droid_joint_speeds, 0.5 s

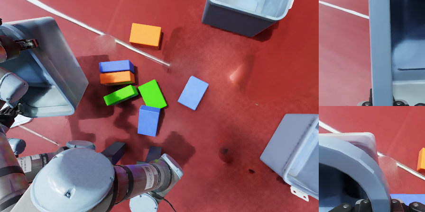R joints -32 -122 -78 -48 69 42, 608 387 603, 48 10 -87, 19 -98 0, 15. L joints 1 -128 -124 -8 43 75, 321 667 377, 73 13 -67, 19 -98 1, 17. Camera 428 -198 1190, -4 5 -100, 11 -99 -6

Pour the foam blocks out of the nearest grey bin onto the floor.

[-0.01, -0.09, 0.10, -0.15, 0.12, 0.07, 1.00, 0.01, 0.05, 0.07, -0.21, 0.17, 0.09, 1.00]
